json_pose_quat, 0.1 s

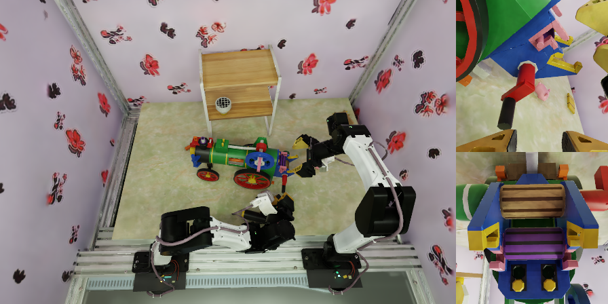R 314 -191 187, 12 70 -71, -98 17 0, 92. L 189 -136 134, 90 -39 -20, -10 -64 76, 30. Camera -129 44 961, 53 1 -85, -1 -100 -2
{"right": {"position": [0.314, -0.191, 0.187], "rotation": [0.293, -0.594, 0.707, 0.246], "gripper": 0.092}, "left": {"position": [0.189, -0.136, 0.134], "rotation": [0.381, 0.752, 0.186, 0.505], "gripper": 0.030}}

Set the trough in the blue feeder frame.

{"right": {"position": [0.323, -0.211, 0.206], "rotation": [0.274, -0.651, 0.682, 0.192], "gripper": 0.093}, "left": {"rotation": [0.381, 0.752, 0.186, 0.504]}}
